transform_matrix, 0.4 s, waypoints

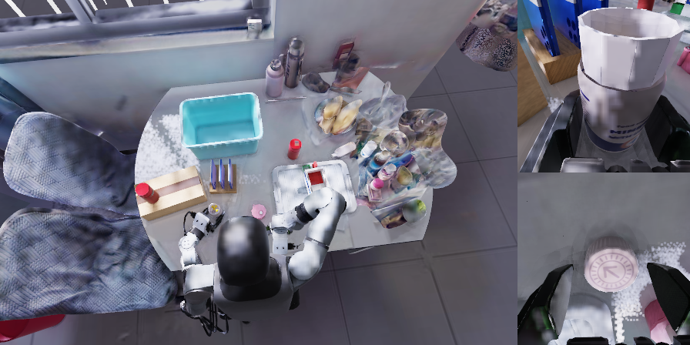R 154 -101 25, -1 -1 -100, 10 99 -1, 64. L 255 124 26, 75 -62 -22, -63 -78 1, 46. Camera -21 -20 1068, 37 -2 -93, -8 -100 -1
right matrix: -0.995 0.099 -0.010 0.154 0.099 0.995 -0.012 -0.101 0.009 -0.013 -1.000 0.025; gripper: 0.064
left matrix: 0.178 -0.632 0.754 0.255 -0.133 -0.775 -0.618 0.124 0.975 0.010 -0.222 0.026; gripper: 0.046

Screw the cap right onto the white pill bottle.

right matrix: -0.995 0.101 -0.008 0.154 0.101 0.995 -0.008 -0.101 0.007 -0.009 -1.000 0.016
left matrix: 0.173 -0.633 0.755 0.255 -0.134 -0.774 -0.618 0.124 0.976 0.006 -0.219 0.026; gripper: 0.000
